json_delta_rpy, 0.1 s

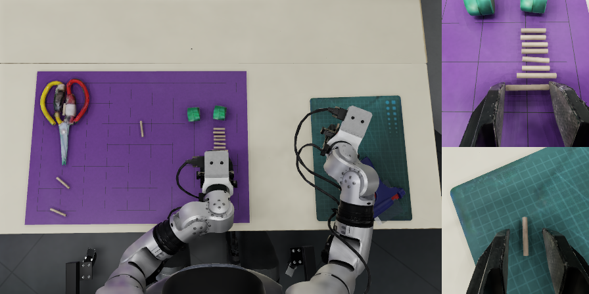R 338 -287 27, 59 -25 -77, -39 -92 0, 26. L 277 -6 20, 75 2 -66, 1 -100 -1, 36. Camera 149 1 864, 18 -2 -98, -1 -100 2

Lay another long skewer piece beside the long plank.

{"right": {"grip": 0.31}, "left": {"position": {"x": 0.0, "y": -0.6, "z": -0.3}, "rotation": {"roll": 0.0, "pitch": 0.2, "yaw": -0.1}, "grip": 0.29}}
